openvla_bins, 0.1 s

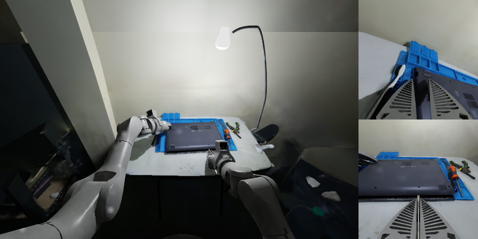R 168 178 774, -5 -2 100, 100 -3 5, 4. L -79 51 945, 26 7 96, 89 -39 -21, 34. Base. Camera 624, 0 -81 -58

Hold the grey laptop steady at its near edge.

128 126 127 131 128 128 0 127 128 128 128 128 128 72 128 128 128
